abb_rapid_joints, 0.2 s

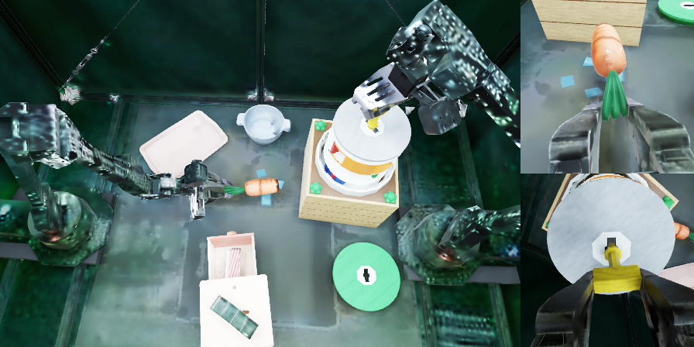R joints -35 -11 -14 1 115 -156, 154 -231 373, -1 -2 -100, -55 83 -1, 42. L joints 19 18 58 11 -56 -2, 103 69 58, 14 -92 -36, -99 -15 0, 20. Camera -232 -27 927, 41 2 -91, 5 -100 1
T_ROB_R: MoveAbsJ [-34.9,-10.6,-14.1,1.1,114.6,-156.2], vmax, fine, tool0;
T_ROB_R: g_MoveTo 42.4;
T_ROB_L: MoveAbsJ [19.4,18.0,57.9,11.0,-56.1,-2.2], vmax, fine, tool0;
T_ROB_L: g_MoveTo 19.8;

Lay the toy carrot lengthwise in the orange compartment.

T_ROB_R: g_MoveTo 0.0;
T_ROB_L: MoveAbsJ [19.4,17.7,58.0,11.3,-55.6,-2.5], vmax, fine, tool0;
T_ROB_L: g_MoveTo 0.0;
